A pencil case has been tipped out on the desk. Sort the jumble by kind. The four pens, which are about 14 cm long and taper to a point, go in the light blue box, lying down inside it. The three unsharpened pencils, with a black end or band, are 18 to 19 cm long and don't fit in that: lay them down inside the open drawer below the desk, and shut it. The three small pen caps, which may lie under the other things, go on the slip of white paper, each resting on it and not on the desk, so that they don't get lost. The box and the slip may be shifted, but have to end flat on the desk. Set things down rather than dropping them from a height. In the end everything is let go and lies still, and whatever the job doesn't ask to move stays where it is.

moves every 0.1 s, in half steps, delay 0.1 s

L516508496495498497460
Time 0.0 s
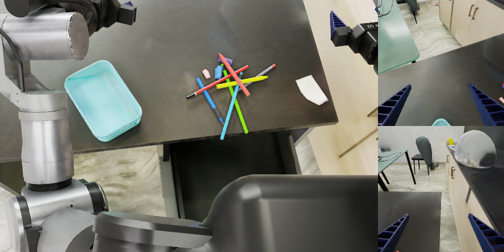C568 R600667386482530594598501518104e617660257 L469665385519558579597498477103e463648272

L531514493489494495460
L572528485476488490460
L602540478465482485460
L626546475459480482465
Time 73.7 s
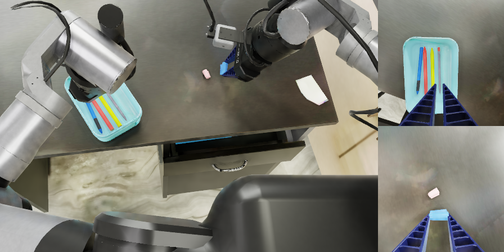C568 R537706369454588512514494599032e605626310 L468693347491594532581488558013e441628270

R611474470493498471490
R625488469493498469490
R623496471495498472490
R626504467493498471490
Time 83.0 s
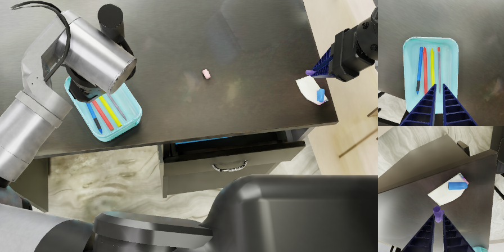C568 R588703365470595506479500402015e632634298 L468693347491594532581488558013e441628270

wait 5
R504510499
R511522497
R512534495
R507538496
R502532499
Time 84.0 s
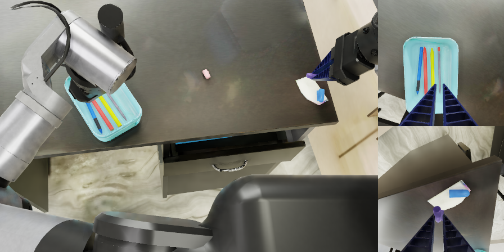C568 R590707365470595507479501402015e632635298 L468693347491594532581488558013e441628270

R500526498
R500516498500500500514
R500508498500500500510
R500504498498500500507
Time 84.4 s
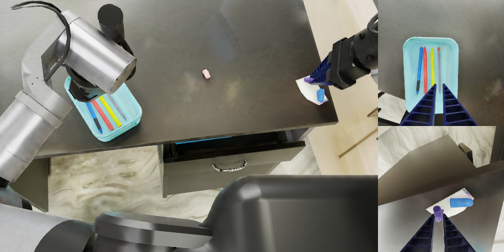C568 R590711365470595507479500402021e631636297 L468693347491594532581488558013e441628270

hold
hold
hold
hold
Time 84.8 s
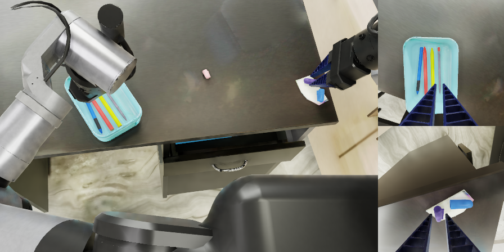C568 R590711365470595506479500402025e631636297 L468693347491594532581488558013e441628270

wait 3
R500482500
R500466500
R501446504511482499507
R499434506521466499507
R483446504528452497500
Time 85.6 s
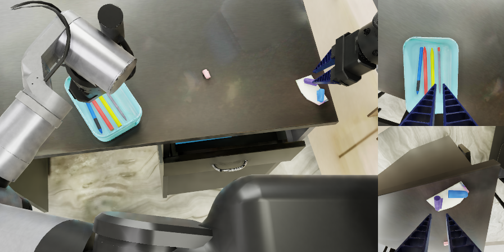C568 R590704365470595507488504401029e633634298 L468693347491594532581488558013e441628270

R469466501530442495500
R441486496531438493500
R427494496531440491500
R417498496532440489500
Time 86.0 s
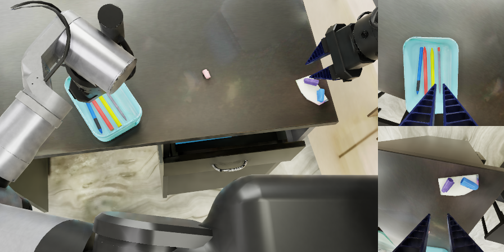C568 R582698365469594515530525408031e635634297 L468693347491594532581488558013e441628270

R422500497532440489500
R420502497532440487500
R422502497532442487500e465510510
R421500495531440485500e460508511
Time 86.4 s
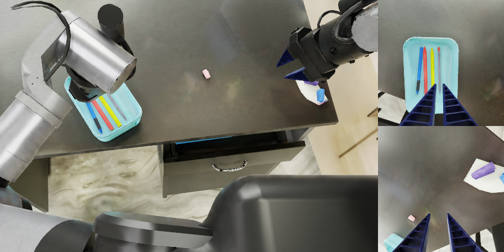C568 R566698364469592523568538437031e629635300 L468693347491594532581488558013e441628270

R423500495531442485500
R420500497531442483500
R423502495531442481500
R422502497531442481500
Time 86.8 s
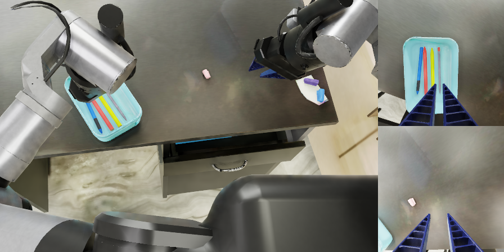C568 R550699363469590530591538482031e621635302 L468693347491594532581488558013e441628270

R427502496532444479500
R431502497530448479500
R433502496528450480500
R455502499518466484500
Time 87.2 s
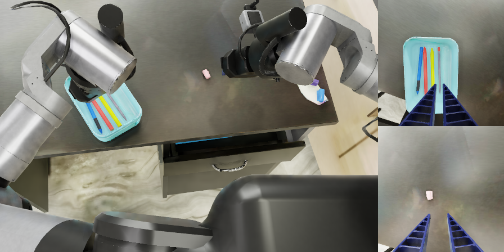C568 R535699363468587538594522527031e612633306 L468693347491594532581488558013e441628270

R471502499511480490500
R489502503507492496500
hold
hold
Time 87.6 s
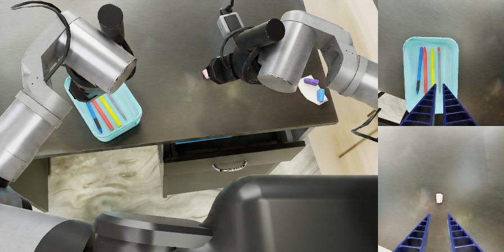C568 R530699363469586540590514540031e608632307 L468693347491594532581488558013e441628270

hold
hold
R495510503
R492522508
R490540516
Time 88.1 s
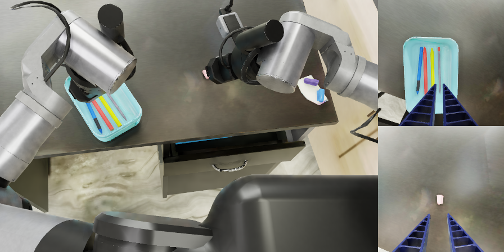C568 R529700363468586541590514540031e606632307 L468693347491594532581488558013e441628270

R488552524
R490546522
R494534517
R495522513
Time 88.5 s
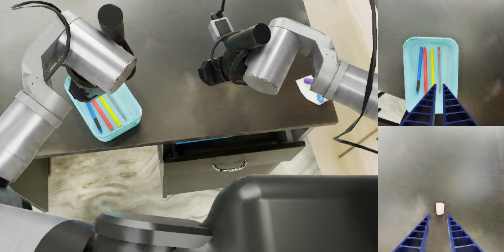C568 R526710367468586541590514540031e600633306 L468693347491594532581488558013e441628270

R496518509e484486508
R499510506500500500469e493484511
R505504505500500498469
R505502503500500498483
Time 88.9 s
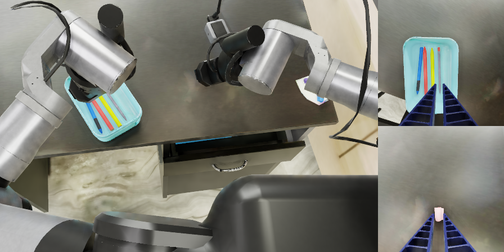C568 R525712368468586540590515540014e598631307 L468693347491594532581488558013e441628270

R503502503500500500486
R501502502500500500486
R502502500500500500486
R504500501
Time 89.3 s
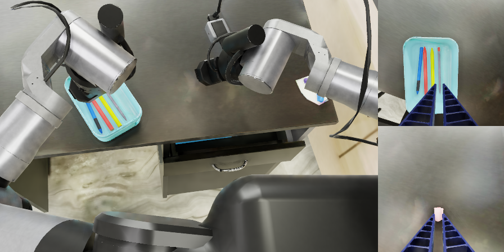C568 R525712368468586540590515541014e598631307 L468693347491594532581488558013e441628270

hold
hold
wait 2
R500486498
R500470498
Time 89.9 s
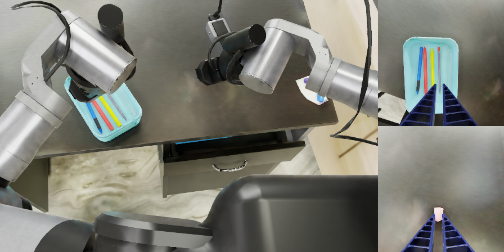C568 R525712368468586540590514541014e599631307 L468693347491594532581488558013e441628270

R527454498502498499490
R555448495503494497490
R594460488505492495490
R612470480505488495490
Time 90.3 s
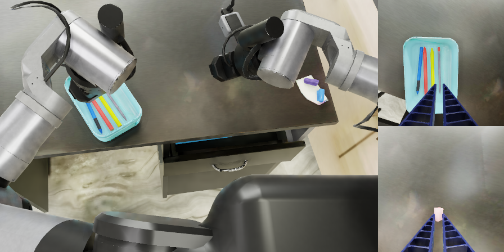C568 R535704367470586540590512543014e610629308 L468693347491594532581488558013e441628270

R628486476505488495490
R624494475507488496490
R626502475505488495490
R625500477505488495490
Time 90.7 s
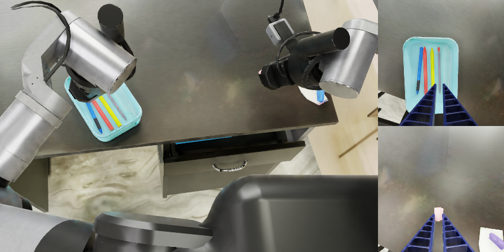C568 R561702363470586541586506551014e635626303 L468693347491594532581488558013e441628270

R620500480507490496490e593478441
R610500480507492498490e579478439
R576500486502494499490
R547498493
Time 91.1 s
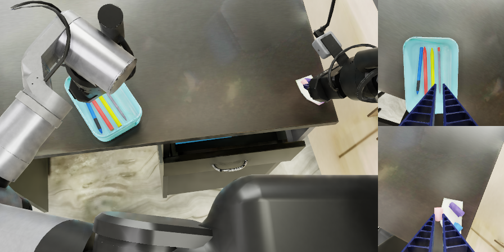C568 R586703358470585542582501557014e653621292 L468693347491594532581488558013e441628270

R515496499
R506498501
R497496503
R497496503
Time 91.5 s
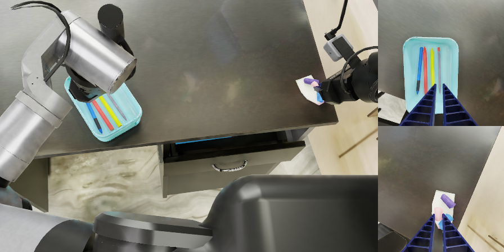C568 R590703358470586542582501557014e656619290 L468693347491594532581488558013e441628270

R497496503
R497496503
R498498501
hold
R495510503
R492522506
R495532505
R500536502
R502532499
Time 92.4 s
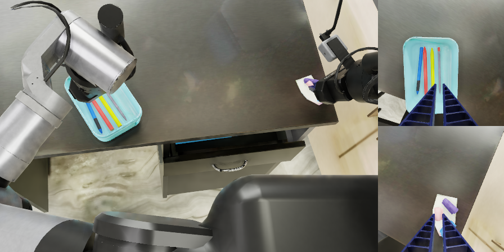C568 R588706359469585543582501558014e654622290 L468693347491594532581488558013e441628270

R503528497
R503518497500500498514
R503510497500500498510
R503504497500500500507
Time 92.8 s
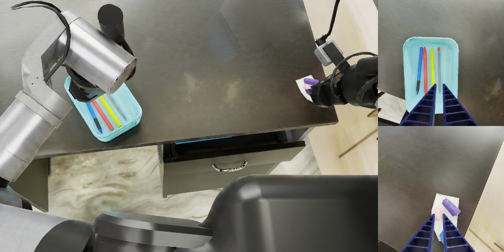C568 R588710360470585543582500558020e652624290 L468693347491594532581488558013e441628270

R501504496
R503504497
R501504496
R501502496
R502502499
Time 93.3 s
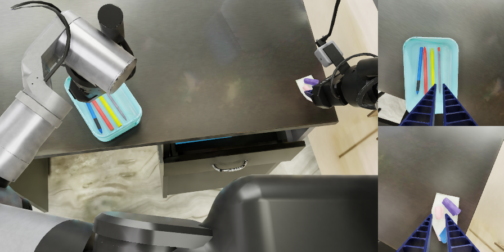C568 R588711359469585543582500558024e653624290 L468693347491594532581488558013e441628270

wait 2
R502490500
R500478500
R498448501500500500516
R495424505502500500516
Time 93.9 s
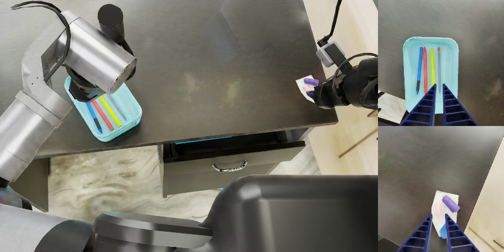C568 R589708358470586542582500558027e654622290 L468693347491594532581488558013e441628270

R496412507502500500510
R495414505
R494436507
R495458505
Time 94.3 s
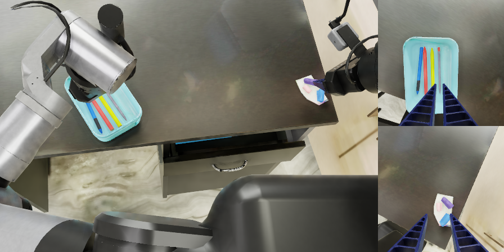C568 R589693359470586542582500557040e657615291 L468693347491594532581488558013e441628270

R498480501
R497488503
R498496501
R498496501
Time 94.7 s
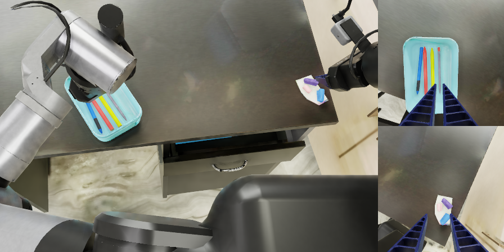C568 R588690359470585542582500557040e657613292 L468693347491594532581488558013e441628270

R497496503
R497496503
R500496502
hold
hold
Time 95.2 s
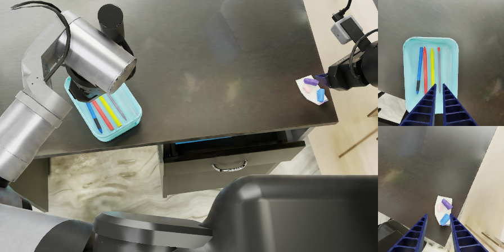C568 R588689359470585543582500558040e657613292 L468693347491594532581488558013e441628270

hold
hold
hold
hold
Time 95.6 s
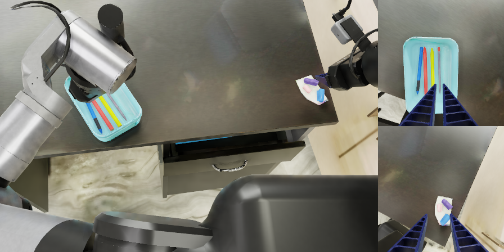C568 R588689359470585543582500557040e657613292 L468693347491594532581488558013e441628270

hold
hold
hold
hold
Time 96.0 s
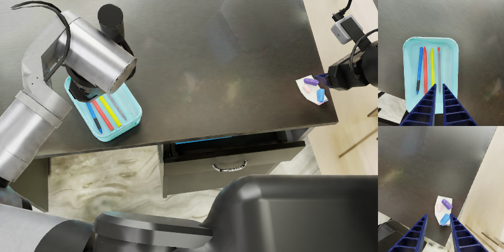C568 R588689359470585543582500557040e657613292 L468693347491594532581488558013e441628270

hold
hold
hold
hold
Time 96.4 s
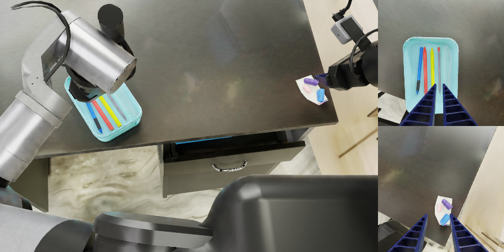C568 R588689359470585543582500557040e657613292 L468693347491594532581488558013e441628270

done
